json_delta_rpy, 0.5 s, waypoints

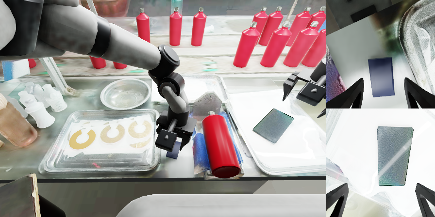R 406 -342 139, -1 0 -100, 76 65 0, 89. L 341 35 41, -21 10 -97, 37 93 1, 50. Base. Camera 66 63 467, 71 0 -70, 0 -100 -1

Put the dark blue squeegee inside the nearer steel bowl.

{"right": {"position": {"x": 0.1, "y": -0.1, "z": 0.0}, "grip": 1.00}, "left": {"position": {"x": 4.3, "y": -5.8, "z": -5.6}, "rotation": {"roll": -1.9, "pitch": -3.9, "yaw": 1.8}, "grip": 0.57}, "base": {"forward": -0.2, "left": 0.2, "turn_left": 0.0}}
